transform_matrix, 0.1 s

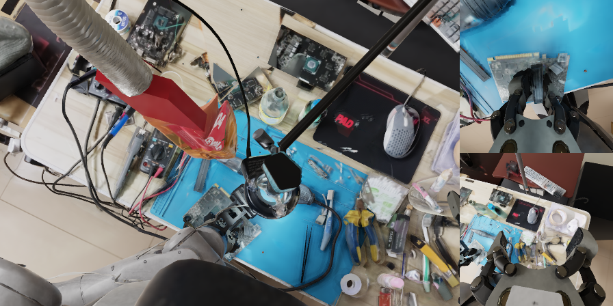R 457 -332 328, 78 25 -58, 30 -95 -1, 121. L 232 36 17, 35 -13 -93, -38 -92 -2, 21. Camera 217 29 1153, 14 7 -99, 43 -90 0
right matrix: 0.555 0.301 0.775 0.457 0.164 -0.954 0.252 -0.332 0.815 -0.013 -0.579 0.328; gripper: 0.121
left matrix: 0.854 -0.383 0.352 0.232 -0.361 -0.924 -0.129 0.036 0.374 -0.017 -0.927 0.017; gripper: 0.021

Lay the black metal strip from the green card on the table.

left matrix: 0.853 -0.382 0.355 0.233 -0.359 -0.924 -0.130 0.036 0.377 -0.016 -0.926 0.018; gripper: 0.009
